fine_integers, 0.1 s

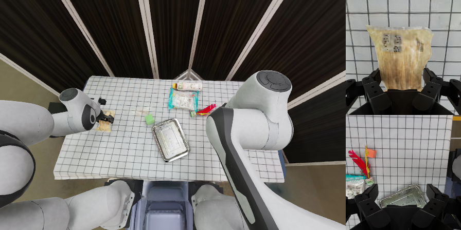R 327 -254 300, 0 -2 -100, -100 0 0, 85. L 403 385 76, 1 3 -100, -2 -100 -3, 73. Camera 141 -39 854, 39 1 -92, 4 -100 1
32687,-25369,29965,22108,-22177,207,8494,40279,38521,7564,-31145,278,-217,7291

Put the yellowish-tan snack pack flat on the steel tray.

32685,-25369,29963,22108,-22176,206,8493,39348,37663,8817,-31378,307,-91,7300
